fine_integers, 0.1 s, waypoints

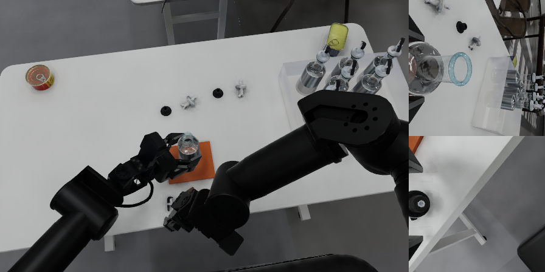R 306 84 24, 27 27 -93, -70 71 0, 75. L 447 34 81, 43 -79 -43, -88 -48 0, 67. Camera 161 39 879, 37 -6 -93, -15 -99 0
30568,8400,2439,-10561,25691,2129,7534,44733,3353,8070,19579,-11553,12367,6686

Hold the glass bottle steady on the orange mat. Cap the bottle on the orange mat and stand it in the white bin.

30114,7024,5371,-10563,25746,2049,7590,42933,6101,9555,19540,-11568,12353,6762
